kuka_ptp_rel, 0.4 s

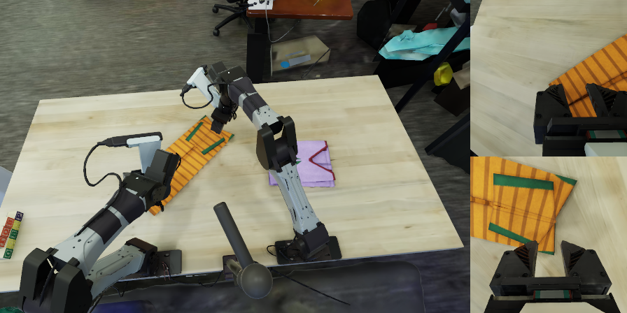R joints 24 145 143 -78 -8 -35, 469 -10 49, 10 20 -97, 87 -50 -2, 41. L joints -27 62 36 -39 -44 -26, 267 260 106, 59 48 -65, 30 -87 -38, 39. Camera -112 -20 851, 48 -3 -87, -8 -100 -1

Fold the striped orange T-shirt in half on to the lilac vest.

R: PTP_REL {A1 0.01, A2 -0.25, A3 -0.59, A4 0.35, A5 0.01, A6 0.01}
R: GRIP(39.4)
L: PTP_REL {A1 5.78, A2 -3.66, A3 -3.48, A4 0.42, A5 2.85, A6 -11.77}
L: GRIP(39.4)
